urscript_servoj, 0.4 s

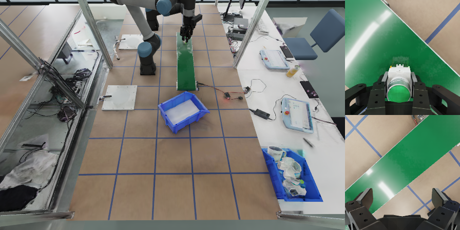R joints -204 -117 115 -90 -91 18, 336 -356 326, 2 -3 -100, -67 -74 1, 85. L joints -244 -75 112 -127 -90 -103, 354 -56 105, 0 0 -100, 64 -77 0, 28. Camera 216 -1420 996, 0 50 -86, 100 -1 0
servoj([-3.5655, -2.0357, 2.0061, -1.5736, -1.5834, 0.3132]) # right
rq_move(0) # right
servoj([-4.2504, -1.3089, 1.9615, -2.2210, -1.5709, -1.8036]) # left
rq_move(172) # left

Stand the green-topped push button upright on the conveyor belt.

servoj([-4.2506, -1.3068, 1.9661, -2.2301, -1.5709, -1.8038]) # left
rq_move(76) # left
